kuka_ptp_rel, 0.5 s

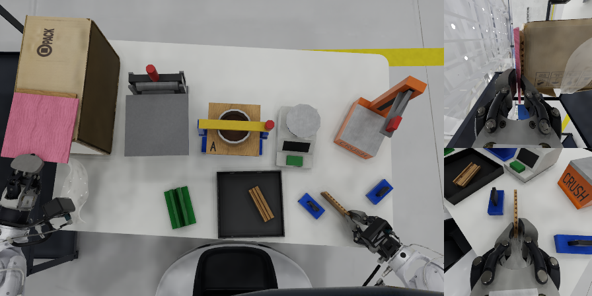R joints -96 -57 90 -74 -94 -36 -34, 259 -313 38, 68 61 -41, 67 -74 0, 7. L joints 96 -46 -103 -85 133 27 27, 413 458 248, 96 -27 0, 0 0 -100, 6. Camera 300 40 983, 17 0 -99, -3 -100 0

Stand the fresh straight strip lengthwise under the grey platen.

R: PTP_REL {A1 -5.85, A2 3.15, A3 6.42, A4 -9.97, A5 8.31, A6 -7.69, A7 6.48}
R: GRIP(0.0)
L: PTP_REL {A1 5.37, A2 1.31, A3 -4.41, A4 -5.32, A5 -1.78, A6 -1.86, A7 -0.94}
L: GRIP(2.1)
